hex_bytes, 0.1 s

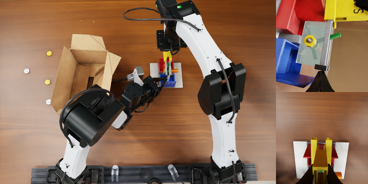R 119 790 421, 1 100 10, 100 -2 3, 13. L 102 831 311, 75 24 62, 18 -97 16, 0. Camera 908, 0 95 30, 100 0 0

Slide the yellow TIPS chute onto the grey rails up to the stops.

7F07FF7FA7FE7F27FAFEA7E57FE8088087E07FFFFF
